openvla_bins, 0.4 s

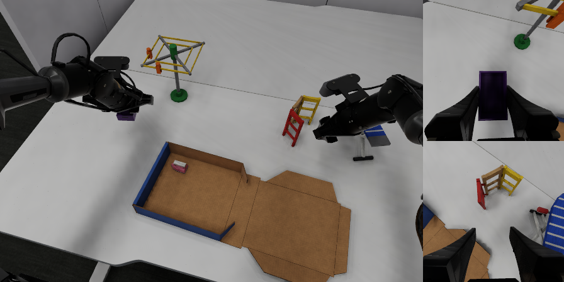R 279 -28 705, -18 21 96, 92 -32 24, 57. L -217 -90 777, 4 13 99, 100 3 -4, 43. Camera 689, 0 -59 -81

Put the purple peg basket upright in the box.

164 122 125 127 141 145 166 157 146 115 128 134 136 80
